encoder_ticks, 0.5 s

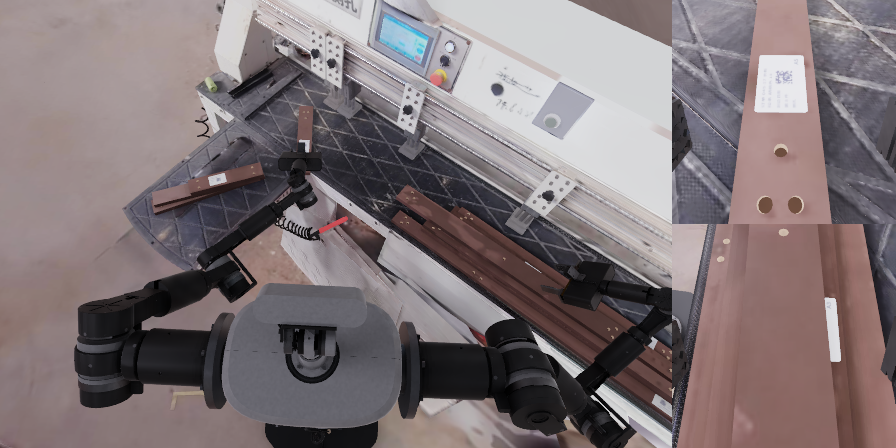R joints -116 45 160 -94 95 115 -75, 326 -686 138, 42 55 -72, 80 -60 1, 80. L joints -123 -108 134 -54 34 56 -62, 797 110 75, 81 2 -59, 3 -100 1, 80. Camera -112 -35 1287, 45 1 -89, 4 -100 1
725,2566,3871,981,3134,3362,1200,80,643,825,3573,1431,2433,2690,1340,80

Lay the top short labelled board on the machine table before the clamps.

done
